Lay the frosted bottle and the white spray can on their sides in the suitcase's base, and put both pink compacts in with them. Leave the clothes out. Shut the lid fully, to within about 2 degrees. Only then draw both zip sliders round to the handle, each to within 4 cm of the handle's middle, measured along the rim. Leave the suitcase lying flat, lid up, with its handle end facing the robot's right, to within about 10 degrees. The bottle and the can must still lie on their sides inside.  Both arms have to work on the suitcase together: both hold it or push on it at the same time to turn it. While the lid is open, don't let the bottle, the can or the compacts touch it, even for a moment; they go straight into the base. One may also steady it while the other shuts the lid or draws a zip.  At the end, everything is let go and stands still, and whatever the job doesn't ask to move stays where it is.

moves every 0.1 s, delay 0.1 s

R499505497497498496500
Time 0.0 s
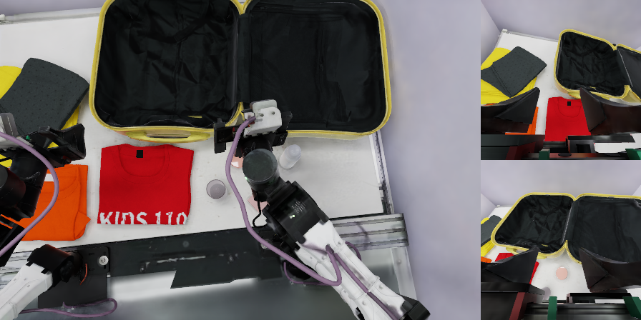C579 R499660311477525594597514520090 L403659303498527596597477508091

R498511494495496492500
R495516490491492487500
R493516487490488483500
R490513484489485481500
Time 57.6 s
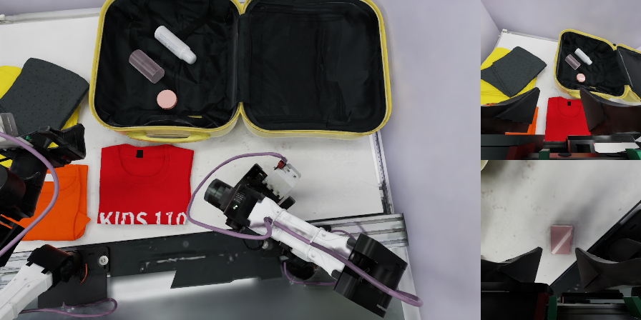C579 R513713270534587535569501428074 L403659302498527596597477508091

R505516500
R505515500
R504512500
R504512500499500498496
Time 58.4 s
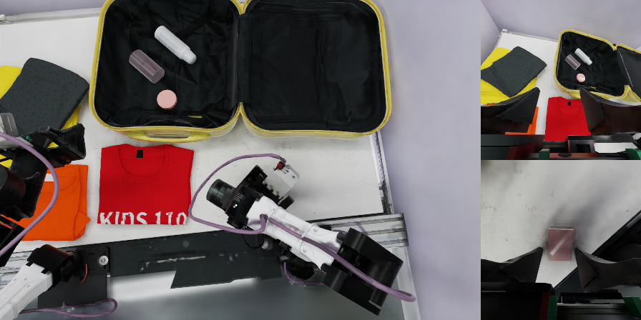C579 R514718270535587534570500428071 L403659302498527596597477508091

R504505499499500499467
R504505499499500499467
R504505498499500499477
R504505498499500499488
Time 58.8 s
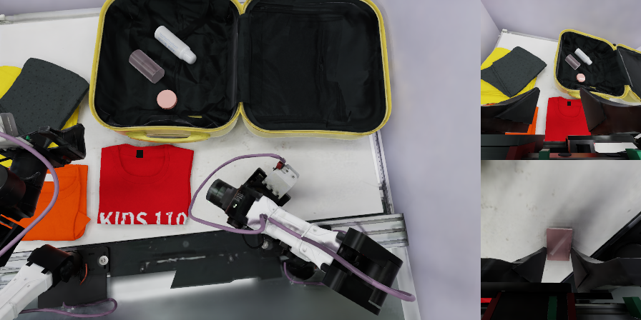C579 R514718271535587535570501428051 L403659302498527596597477508091

R504505498499501499488
R505505498499501499487
R505505498
R505505497
R505505497
R505505497
R505505497
R505505497
R505505497
R505505497
R505505497
R505505497
R505505497
R505505497
R505505497
R509499495497500496490
R513492492496500494490
R510477495496497494490
R508463498496494494490
R491449514498488499490
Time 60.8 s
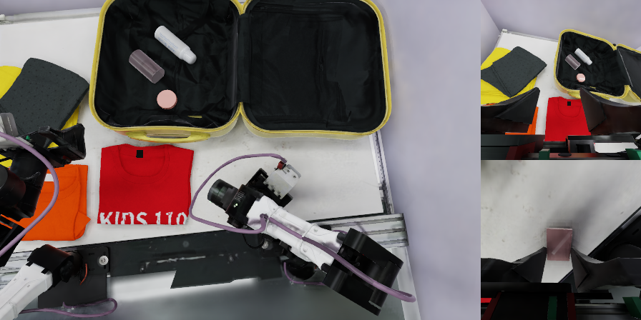C579 R516717270537587533571497429051 L403659302498527596597477508091

R478443527500484503490
R474443536501479502490
R472445540501475500490
R473448542500472498490
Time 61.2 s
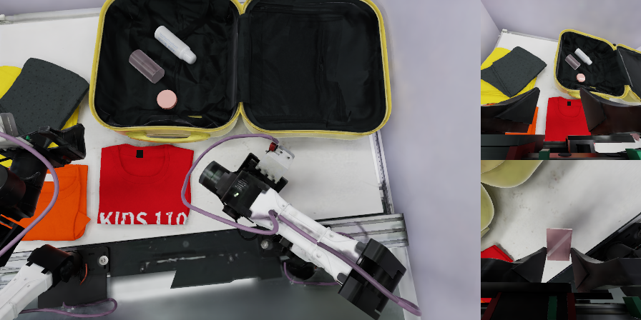C579 R508701279528588539579502438051 L403659302498527596597477508091

R473449544500470498490
R472451546500469499490
R469454546500467500490
R467464544500468501490
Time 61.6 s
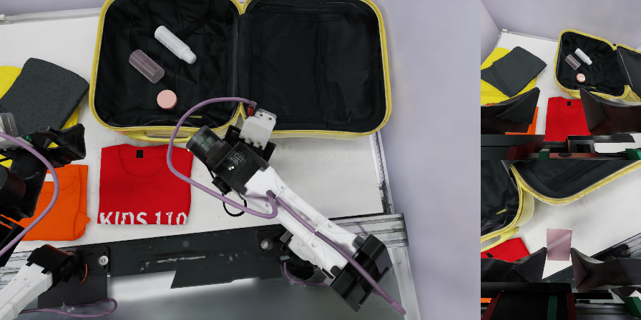C579 R501686293520587545591500459051 L403659302498527596597477508091

R466472542500470502490
R467478538500473503490
R466482540500475504490
R465484542501475506490
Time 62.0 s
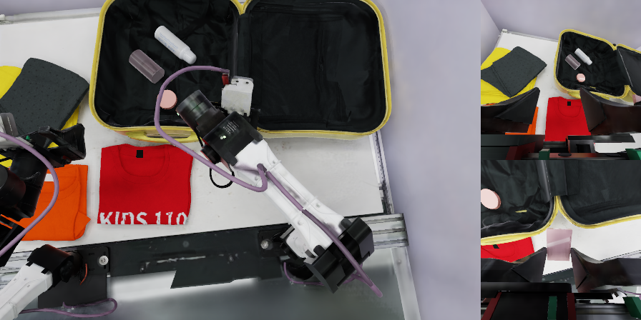C579 R494680305512588547598496482051 L403659302498527596597477508091

R465485542502476506490
R465489543503476507490
R463490545503475507490
R464492543504477508490
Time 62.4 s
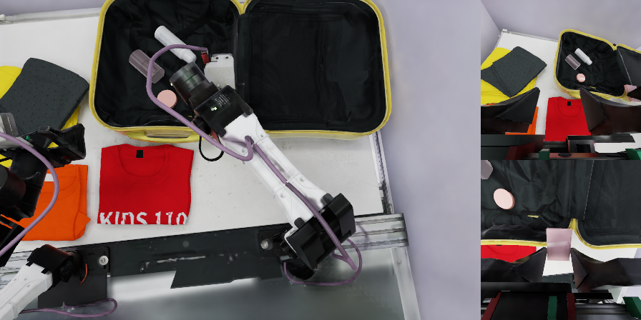C579 R488680316504589546600495502051 L403659302498527596597477508091

R464496544504476508490
R464500543504476508490
R465501542504476508490
R465506542504477508490
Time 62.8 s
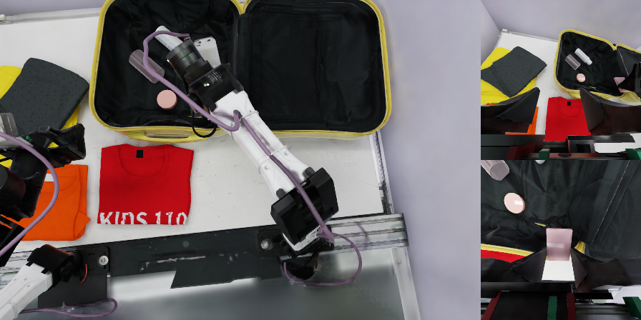C579 R482684327495590543598495521051 L403659302498527596597477508091

R465509541504477508490
R465510540504477508490
R465511541505476508490
R466512540506476509490
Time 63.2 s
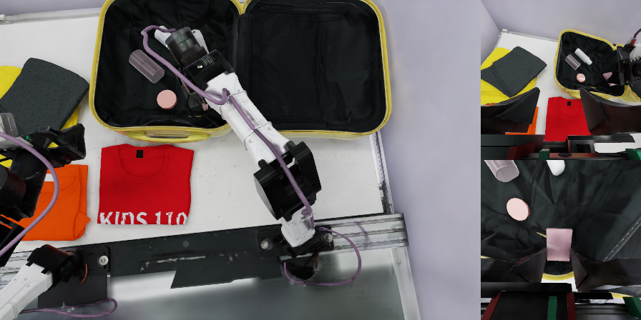C579 R476693337488591539592496539051 L403659302498527596597477508091

R466512539506476509490
R466513540507476510490
R465513539508476510490
R466510536508478510490
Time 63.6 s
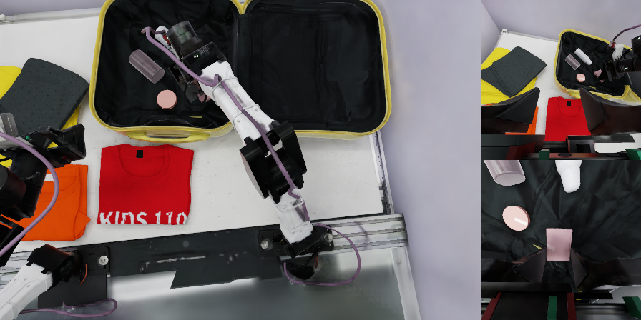C579 R471703345481592534583497556051 L403659302498527596597477508091

R471500527508483510490
R475497523507488510490
R479495519507492510490
R481498518506494509490
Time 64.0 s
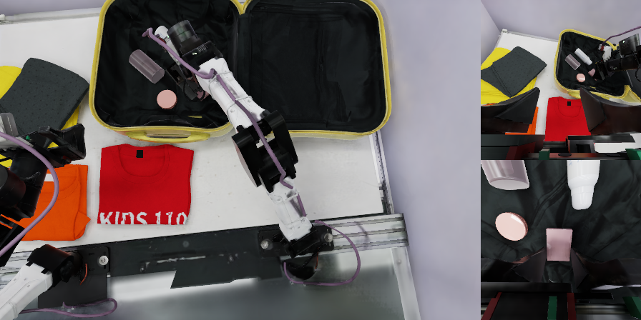C579 R468710350475591532575497566051 L403659302498527596597477508091

R482498516505495509490
R483499512504496508490
R484498510504496508490
R485498509504497508490
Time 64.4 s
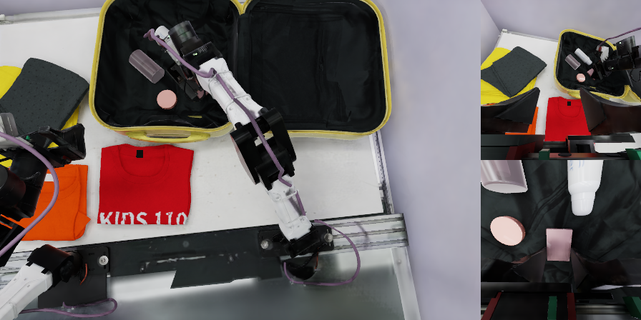C579 R467713352474591533574497568051 L403659302498527596597477508091

R486501507503497508490
R486501506502497508490
R487502505502497507490
R488505503501497506490
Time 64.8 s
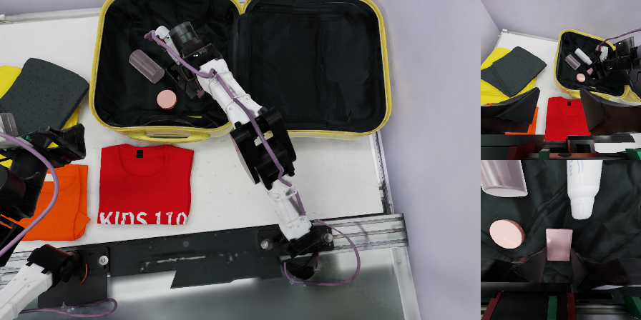C579 R466714353472590535573497568051 L403659302498527596597477508091

R489504503501497506519
R490503502500497505519
R490502501500498505517
R489499503501498506500
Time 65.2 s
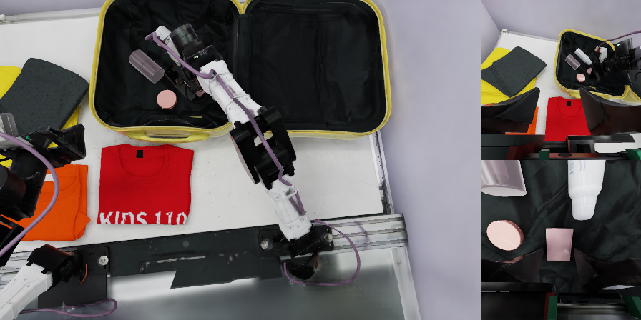C579 R466715353472590535573497568068 L403659302498527596597477508091

R489499503501498506500
R489499503501498506500
R490498502501498505500
R492499502500498504500
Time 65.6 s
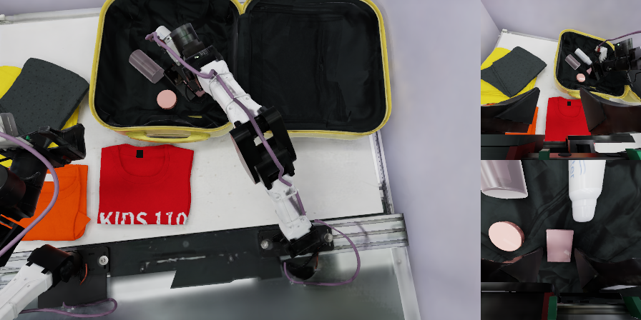C579 R465715354470589535573498568069 L403659302498527596597477508091

R494499501
R496498501
R498498501
R498498501
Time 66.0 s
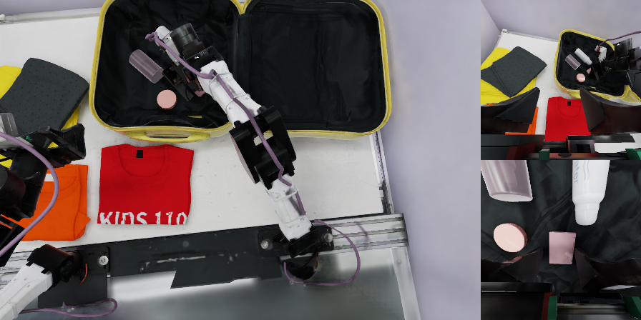C579 R464715354467588534572500569069 L403659302498527596597477508091

R499498501
R499498501
R499498501
R499498501
hold
